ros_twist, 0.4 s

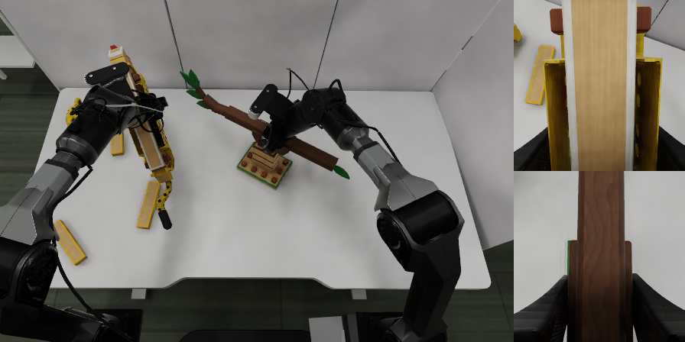R 430 -34 173, 24 42 -88, 87 -50 0, 41. L 438 257 231, 55 12 -83, 36 -93 11, 63. Camera 4 -2 856, 43 -1 -90, 2 -100 2

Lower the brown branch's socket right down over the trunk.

right_twist: {linear: {x: 0.002, y: 0.015, z: -0.024}, angular: {x: 0.00, y: -0.01, z: -0.01}}
right_gripper: {position: 0.000}
left_twist: {linear: {x: 0.000, y: 0.000, z: 0.000}, angular: {x: 0.00, y: 0.00, z: 0.00}}
left_gripper: {position: 0.022}
